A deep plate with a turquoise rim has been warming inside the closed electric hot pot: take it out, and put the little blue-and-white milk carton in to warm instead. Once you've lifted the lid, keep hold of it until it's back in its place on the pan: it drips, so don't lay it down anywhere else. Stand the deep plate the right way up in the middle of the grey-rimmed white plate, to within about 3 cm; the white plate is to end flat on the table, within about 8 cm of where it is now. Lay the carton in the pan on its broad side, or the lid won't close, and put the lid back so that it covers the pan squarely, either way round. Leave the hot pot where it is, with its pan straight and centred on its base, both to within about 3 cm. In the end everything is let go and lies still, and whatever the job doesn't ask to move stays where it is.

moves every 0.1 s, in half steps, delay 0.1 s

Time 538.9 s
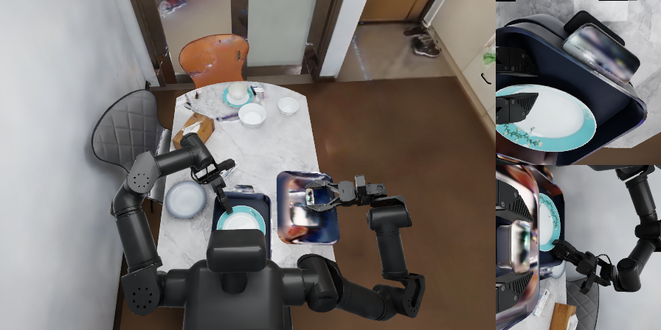C560 R556748359406534503504500600070e619746271 L483787359534579449544438435025e415696344

L503508495
L502504496e489510499
Le489508499
hold
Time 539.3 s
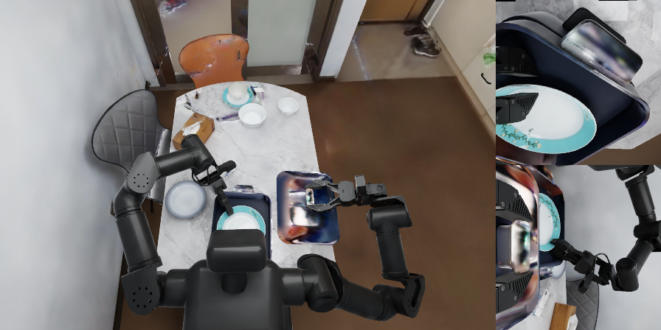C560 R556748359406534503504500600070e619746271 L484789358534579449544438435025e415698345

hold
hold
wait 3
L500500500500500500476
L500500500500500500476
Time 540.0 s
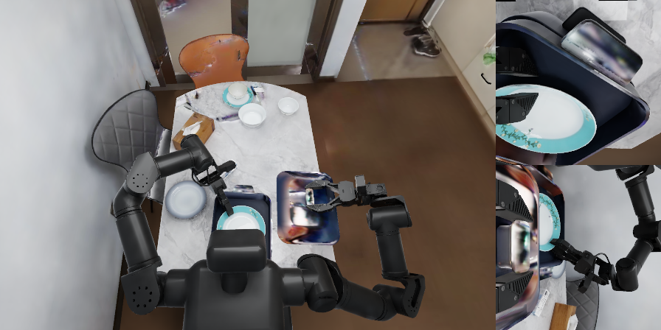C560 R556748359406534503504500600070e619746271 L484789358534579449544438435021e414698345

L500500500500500500483
L497502501502500501496
L497502501
hold
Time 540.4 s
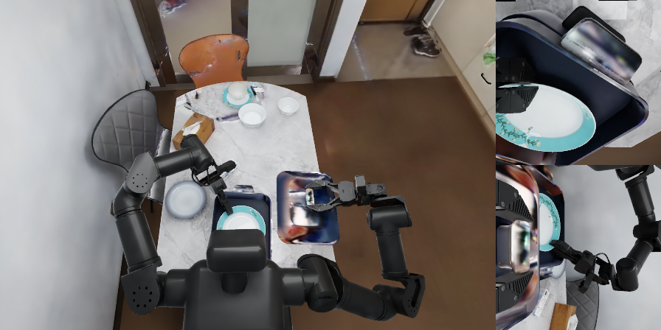C560 R556748359406534503504500600070e619746271 L484788358535578449544438435005e414698344

hold
hold
L497476501498500499496
L497452501496500498496
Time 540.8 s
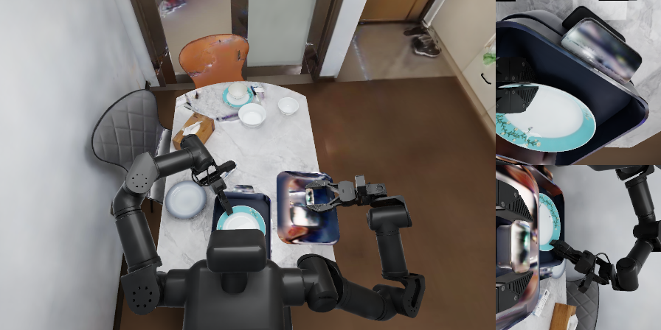C560 R556748359406534503504500600070e619746271 L484788358535578449544438435005e414697344

L496414503494498495496
L499388502491496491500
L474400512494480490500
L444428519496468494500
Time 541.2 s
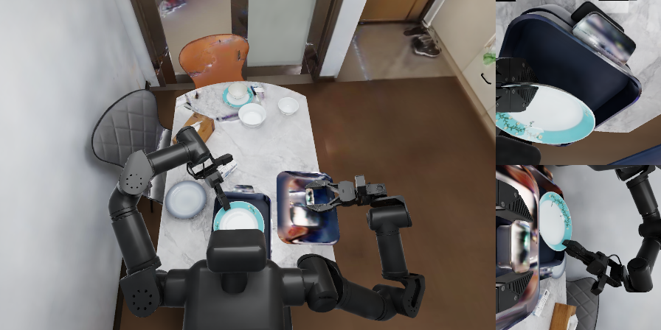C560 R556748359406534503504500600070e619746271 L481773358538575446544434439004e411692341

L428464520497464496497
L437482516498466495497
L454490509497476496497
L453490510497476496497e459484465
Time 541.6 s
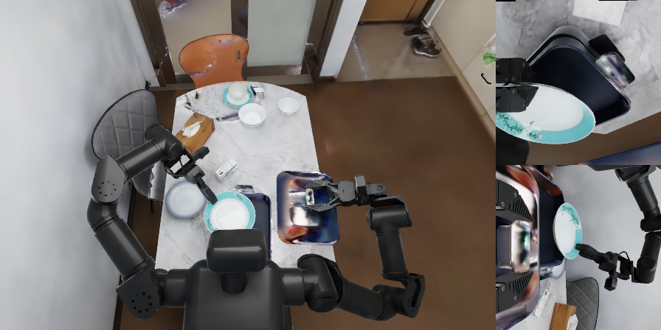C560 R556748359406534503504500600070e619746271 L466768363551575457557434452004e395689333

L447488512499470497497e452484457
L448492515501474498497
L452490512498474495497
L449488513498470495497
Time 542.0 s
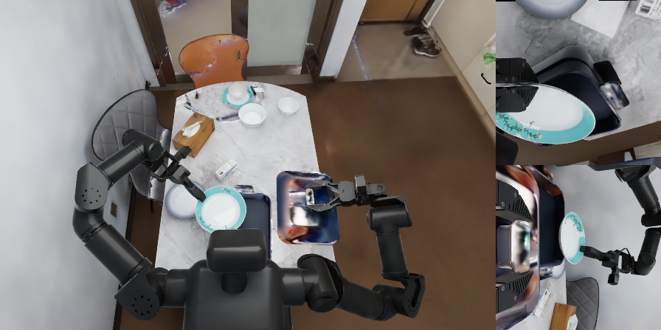C560 R556748359406534503504500600070e619746271 L456768365557575466564434462004e388688326

L451490514499474497497e467492462
L455488514500476496497e471492464
L447486518500470496497
L452490517500474496497
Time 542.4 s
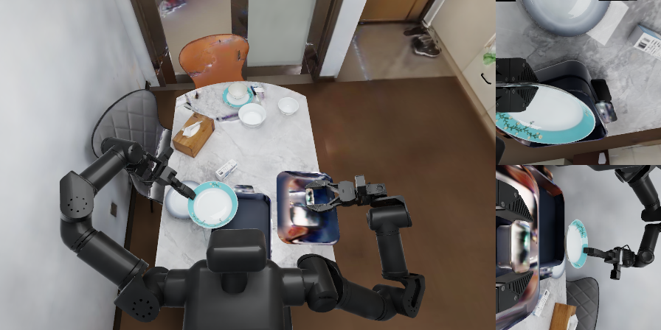C560 R556748359406534503504500600070e619746271 L445768367563574477570433475004e380688319

L452488517500474496497
L447486518500470496497
L451488518502474496497
L453488519502474496497
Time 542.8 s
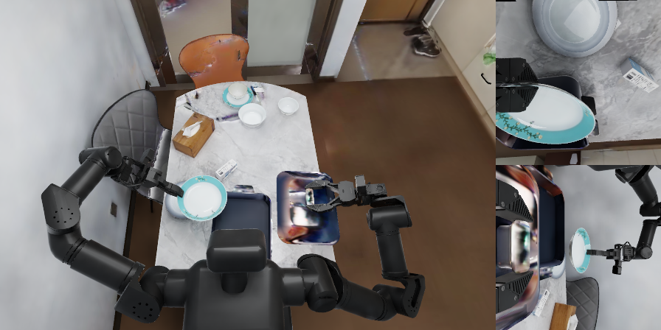C560 R556748359406534503504500600070e619746271 L433768370566575490574433489004e373690310

L445486522501470494497
L450488520503474495497
L453496519502474496497e483506467
L447502521502470496497e480514464
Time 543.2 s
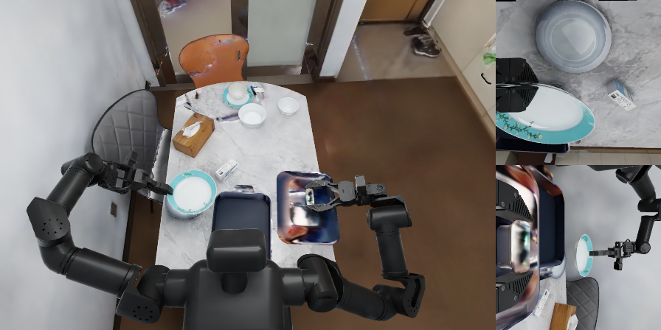C560 R556748359406534503504500600070e619746271 L421768374567574503574433504004e368693302

L451504518502474496497
L463520517503480495497
L466534519503480495497
L461550516502480496497e481556475
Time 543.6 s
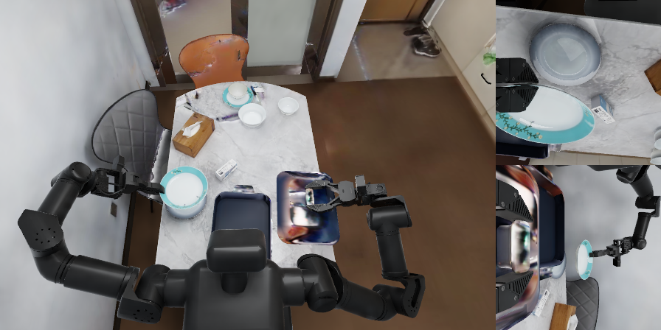C560 R556748359406534503504500600070e619746271 L412773376566574513573433514004e365697297

L480526510502488496497e486546484
L495526511503492495497
L502532514503494495497
L499544506500496496497
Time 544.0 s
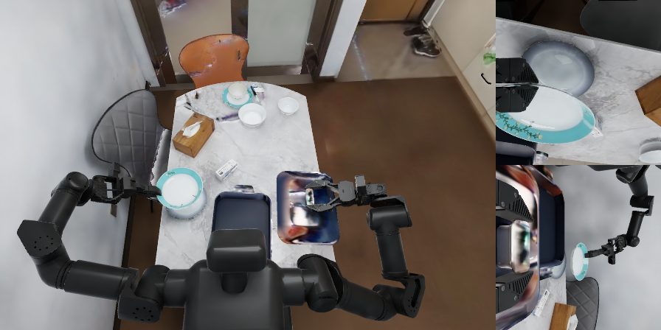C560 R556748359406534503504500600070e619746271 L407783377564574519572433520004e363705294

L502532505
L503518508502498496497e499516502
L505512509e498516499
L505510507503498495497
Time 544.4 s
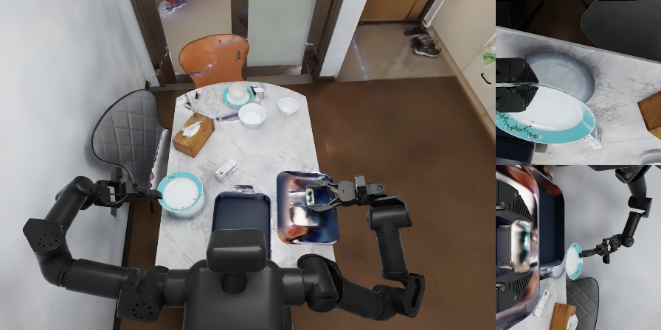C560 R556748359406534503504500600070e619746271 L406791377564575519571433521004e363707296

L505506509
L505504509
L506502510
L506502510
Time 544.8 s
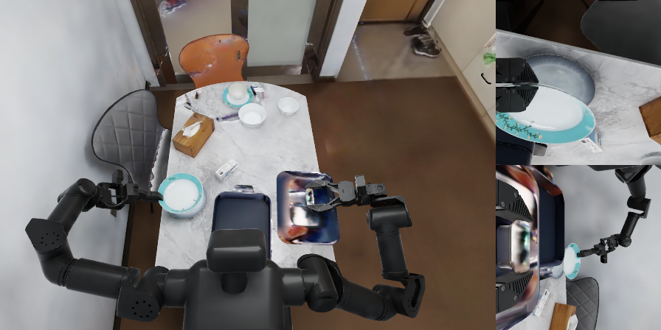C560 R556748359406534503504500600070e619746271 L406795377564574519571433522004e363709296

L507504508
L507500508
L505492507
L507488508
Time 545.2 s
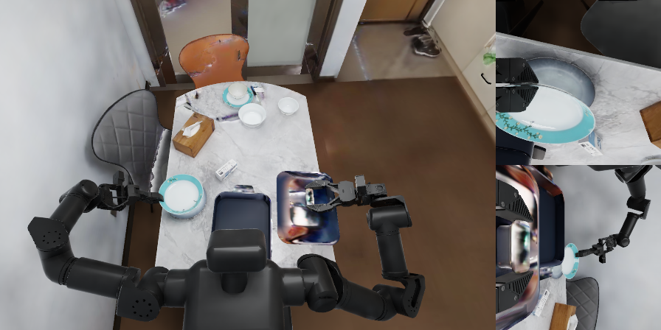C560 R556748359406534503504500600070e619746271 L406797377564574519571433522004e363709297

L506486510
L506486510
L507488508
L507488508
L507488508
L507488508
L507488508
L507488508
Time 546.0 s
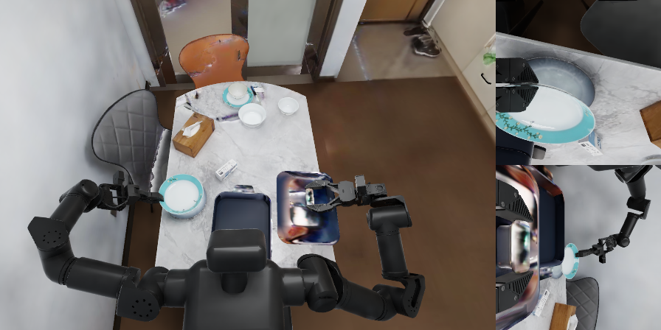C560 R556748359406534503504500600070e619746271 L406797377565574519571433522004e363709297

L505490507
L503494504
L501496503
hold
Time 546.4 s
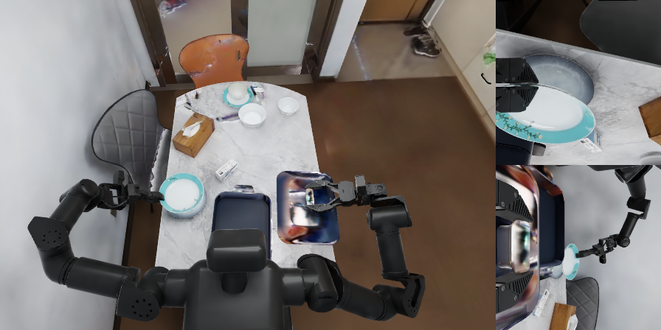C560 R556748359406534503504500600070e619746271 L407796378565573520570432521004e363709297

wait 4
L497520501
L496542500
L492558494
L494552495
L495544496
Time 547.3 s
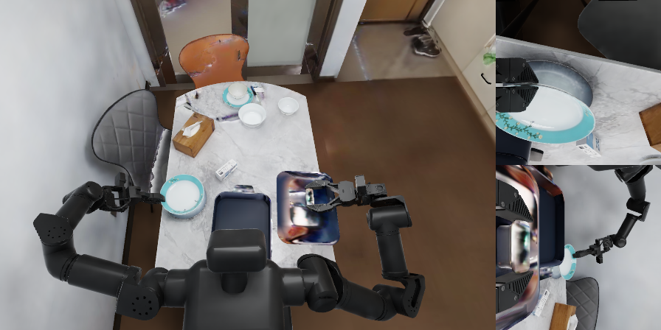C560 R556748359406534503504500600070e619746271 L406803379566572521569431521004e364710300

L495530496
L495524496
L496522498
L496522498
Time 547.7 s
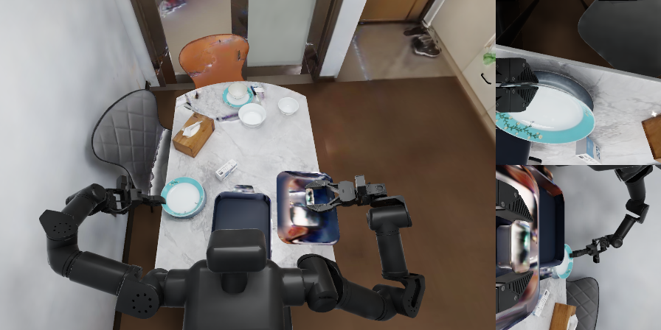C560 R556748359406534503504500600070e619746271 L406809378566572521569431521004e365711302

L496520498
L496518498
L497518496e500512500
L499516497e500512500
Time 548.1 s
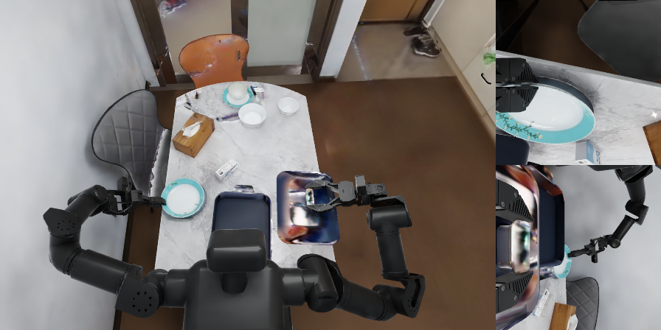C560 R556748359406534503504500600070e619746271 L405812378566573520570431521004e365712304

L499510497
L497508496
L495508496
L495508496
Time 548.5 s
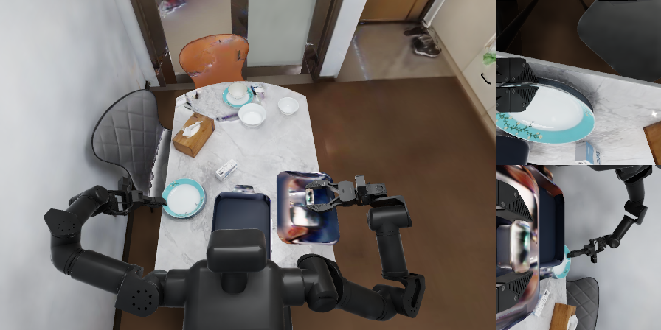C560 R556748359406534503504500600070e619746271 L406812378566572521569431521004e365713304

L495508496
L495508496
L495508496
L495506496
L495506496
L495506496
L495506496
L495506496
L497506496
L497504496
L497504496
L497504496
L497504496
L497504496
L497504496
L497504496
L497504496
L497504496
L497504496
L499500497499500502514
L499498497499500502510
L497490496500500500508
L495482496
L477458493
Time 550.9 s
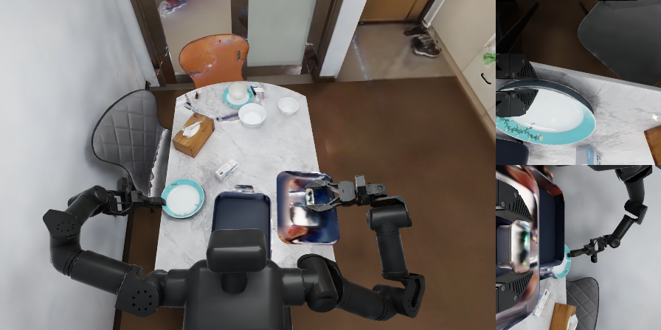C560 R556748359406534503504500600070e619746271 L404813377564574520571433521013e365713302

L461436492
L456430499
L464434500504498495500
L485456504
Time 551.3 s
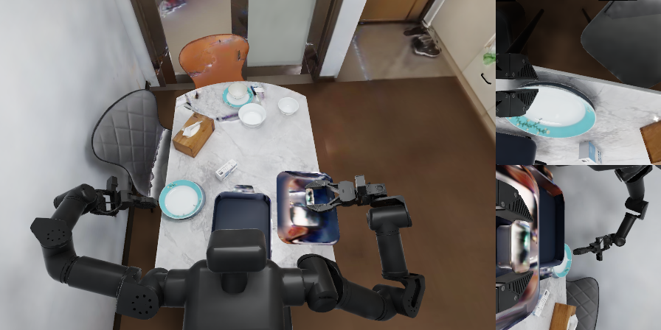C560 R556748359406534503504500600070e619746271 L395803374564574519571433522013e363712297

L500476509
L507486508
L508486506
L508488506
L508488506
L508488506
L510488507
L510488507
L510488507
L508488506
L508488506
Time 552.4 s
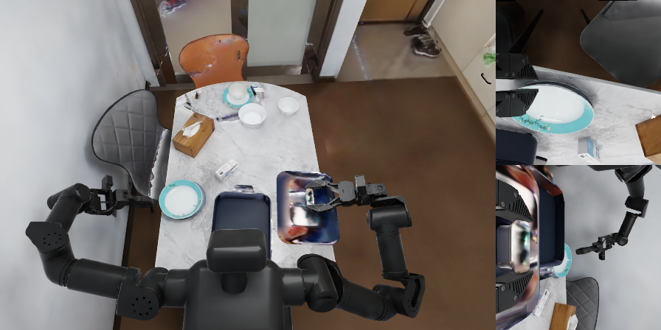C560 R556748359406534503504500600070e619746271 L394801374564574520571432522013e363711296

L506490505
L506490505
L506492505
L506492505
L506492505
L506492505
L506492505
L505494504
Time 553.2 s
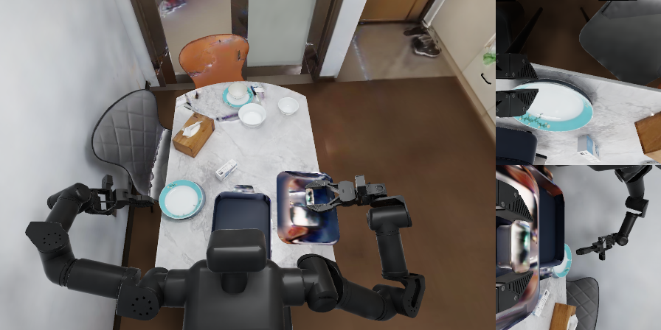C560 R556748359406534503504500600070e619746271 L394800374565573520570432521013e363711296

L504496502
hold
hold
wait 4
L517498511503506504540
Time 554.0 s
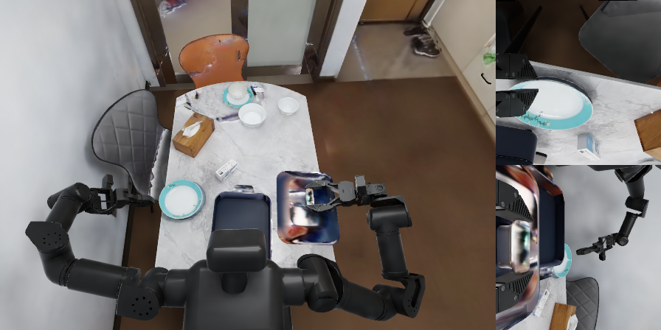C560 R556748359406534503504500600070e619746271 L395800375565573521570431521013e363711296

L534496521507512508540
L554492531512518512540
L562492532513520515540
L556492527512518512534
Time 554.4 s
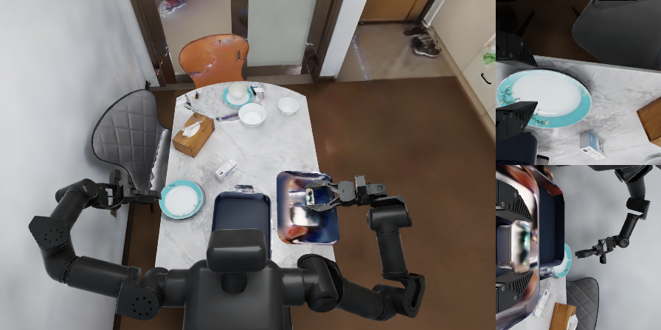C560 R556748359406534503504500600070e619746271 L402799379562576519576436511056e364709299

L555492529513518511523
L558494531514518513511
L556494527512518512500
L557496525510518512500
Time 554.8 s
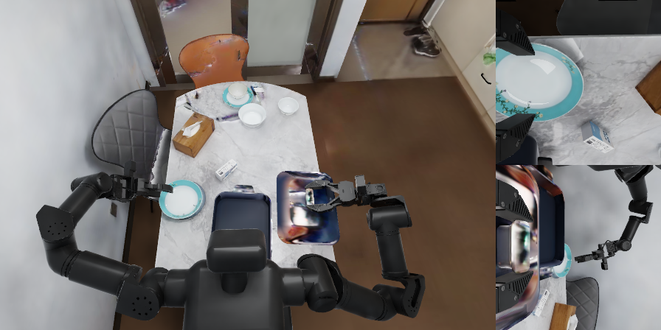C560 R556748359406534503504500600070e619746271 L414797386557580520582443493084e366706304

L558496531511520514500e518494536
L556494527512518512500e517498533
L558496528512518512500
L560498532513520515500
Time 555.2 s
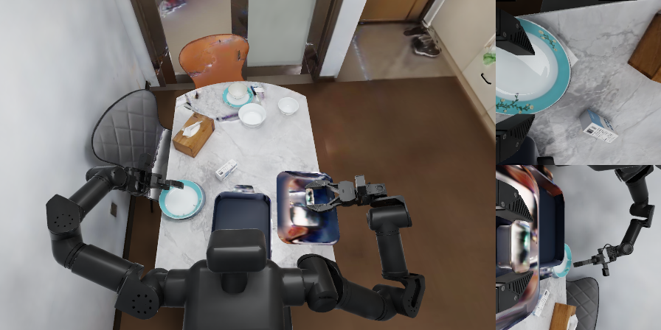C560 R556748359406534503504500600070e619746271 L424796393551584520586453479084e370703311

L558494528512520512500
L556496527510518512500
L558498531511520514500
L555496529512518512500e529498536
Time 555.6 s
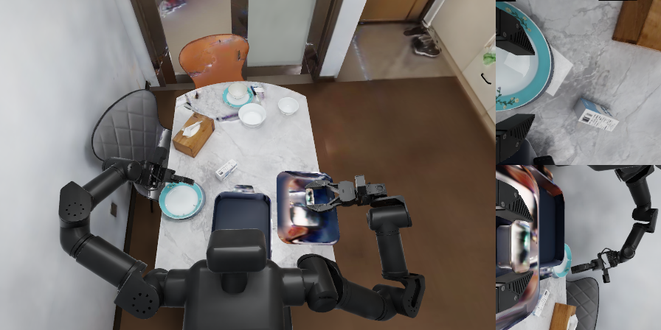C560 R556748359406534503504500600070e619746271 L435795398547586520586462465084e375700318

L552496530512516512500e528502534
L558496531514518513500
L558494531512518512500
L556496532512518512500
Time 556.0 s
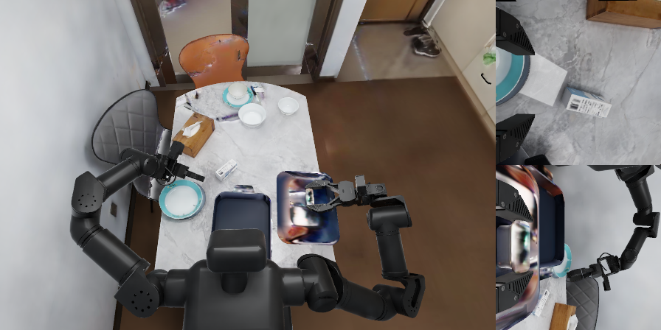C560 R556748359406534503504500600070e619746271 L448793405541588523583475450084e384698327

L556496536513520515500
L554496531512518512500
L549496528511514510500e539502530
L541498525508512511500
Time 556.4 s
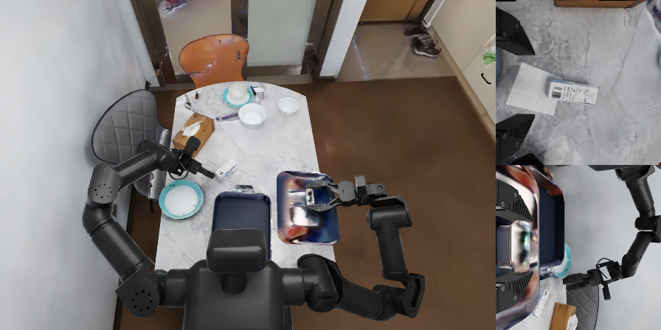C560 R556748359406534503504500600070e619746271 L458792412535590526578487439084e392696333

L539498521507512508500
L531498519507510508500
L521502512505506504500
L519500511505506504500
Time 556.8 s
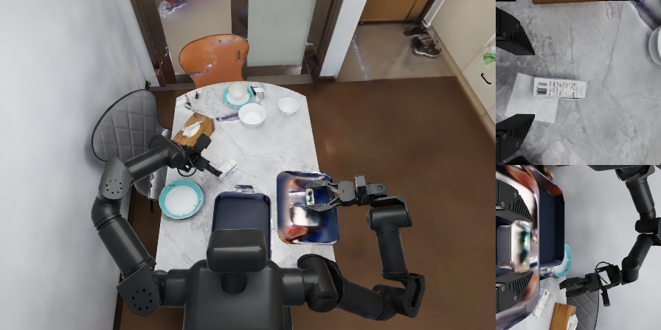C560 R556748359406534503504500600070e619746271 L464791415533590528574494433084e398696337

L513502511503506504500
L516500508503506504500
L514500509
L514500507503504504500
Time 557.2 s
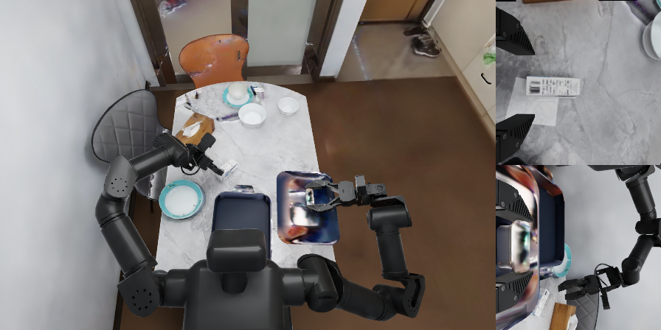C560 R556748359406534503504500600070e619746271 L467791417532590529572497430084e401695338

L514502509503504504500
L511502505
L505502503
hold
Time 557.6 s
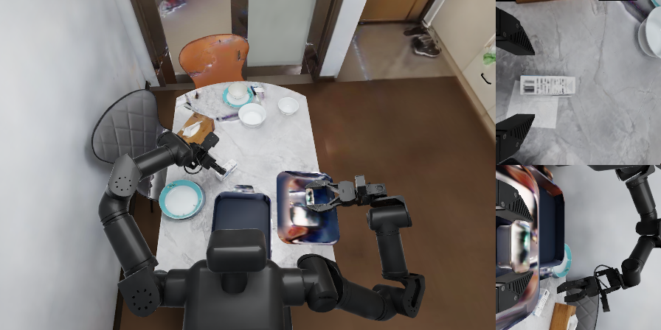C560 R556748359406534503504500600070e619746271 L469790418531591530570500429084e404695340

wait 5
L506518505500502500491
L514536513502502501491
L517558515499500502492
L516564517
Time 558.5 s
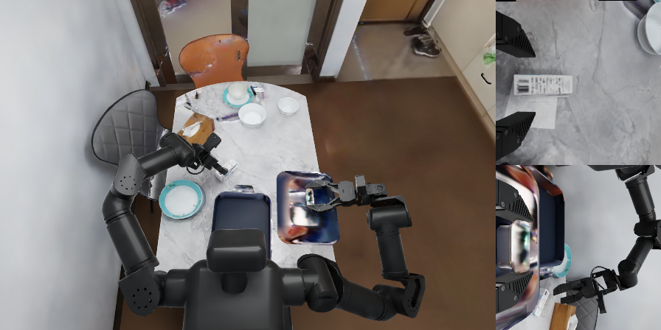C560 R556748359406534503504500600070e619746271 L471795420531590530570500428078e406698341

L510546512
L508538511
L509536513
L509540509e514536509
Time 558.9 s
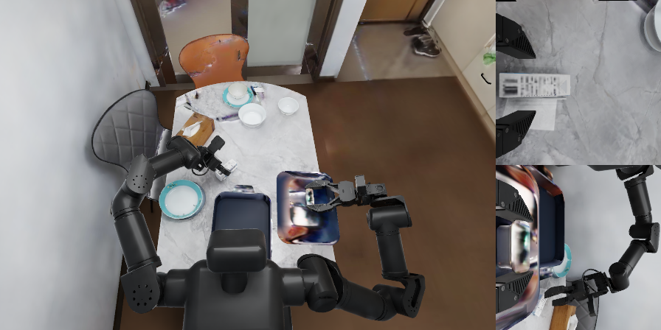C560 R556748359406534503504500600070e619746271 L474804423531591530570500428076e411704345

L505532509e508532506
L505516504
L505512503
L505514504
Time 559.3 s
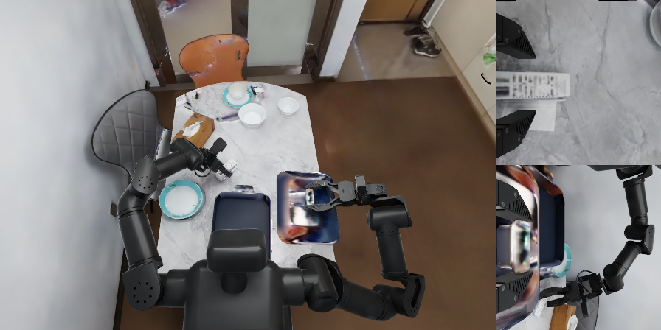C560 R556748359406534503504500600070e619746271 L475809425530591529570500429076e413709346

L505516504
L502516505
L502516505
L503516504
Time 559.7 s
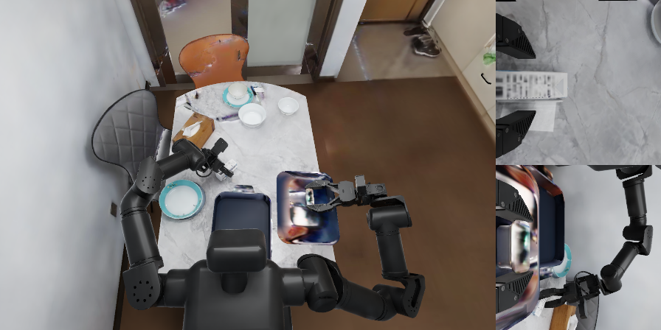C560 R556748359406534503504500600070e619746271 L477812426530591529570500429076e415711347

L501512503
L497506501
L497502501
hold
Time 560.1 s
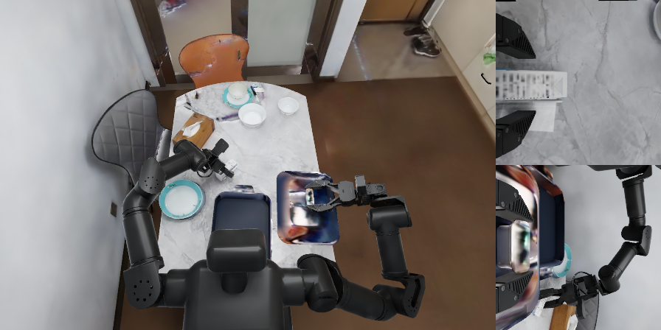C560 R556748359406534503504500600070e619746271 L477813426530591529570500429076e416712347

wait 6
L498500499500500500460
L498500499500500500460
L500500500500500500460
L500500500500500500460
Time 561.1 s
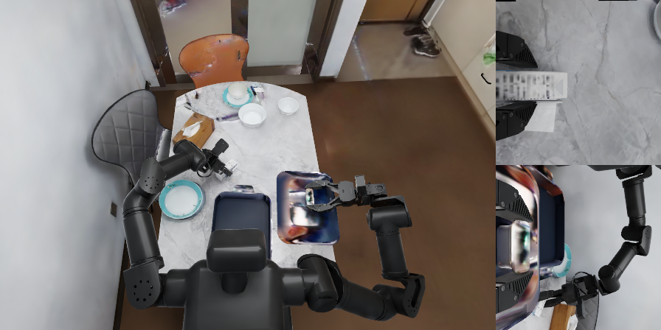C560 R556748359406534503504500600070e619746271 L477813426530591529570500429044e417712347

L498500499500500500462
L498500499500500500462
L500500500500500500462
hold
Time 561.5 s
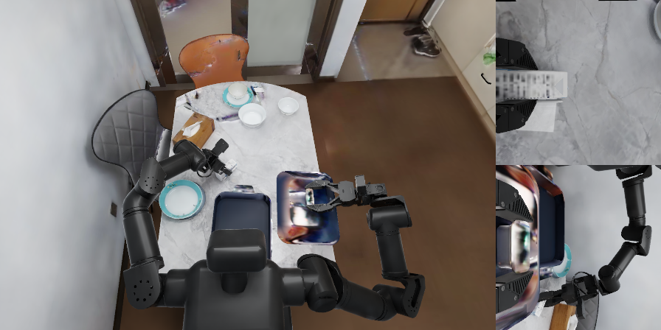C560 R556748359406534503504500600070e619746271 L477813426530591529570500429039e416712347

hold
L499476497
L499450497
L503412488497504496490
L510388480495506493490
L516382463487508489490
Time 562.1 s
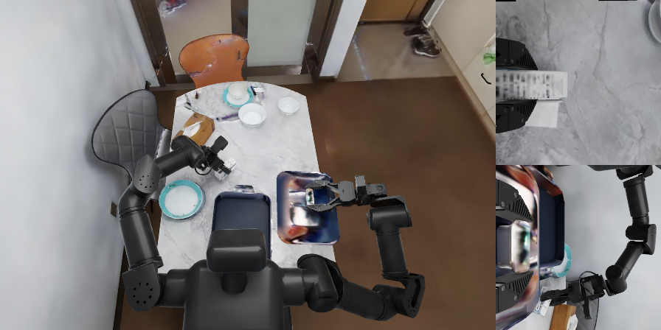C560 R556748359406534503504500600070e619746271 L477804423531591526569497427038e414706346

L519386452484510488490e475456483
L519394443484512488490e471464481
L524396438483512485490
L525404426483512485490
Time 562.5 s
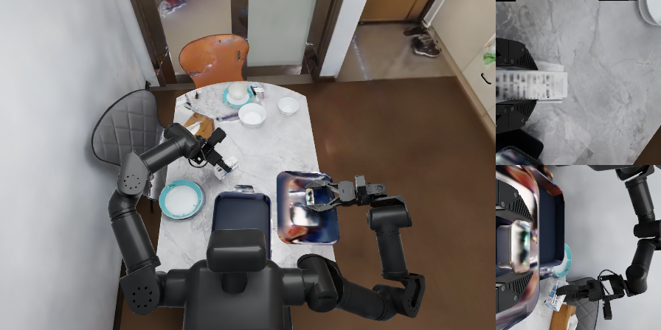C560 R556748359406534503504500600070e619746271 L480783411540591511562482424038e409697343

L522410422482512487490
L521432426484512488490
L520448436487510489490e481492489
L515458436486508491490e480500490
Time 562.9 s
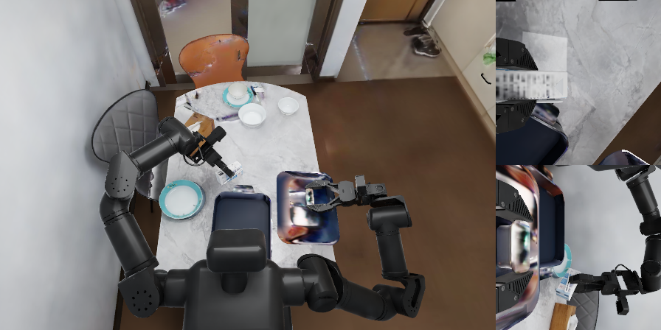C560 R556748359406534503504500600070e619746271 L484768394548588495553466423039e406690339

L516470459490506493490
L515476456491506491490
L515476443488508492490
L519470429486510491490
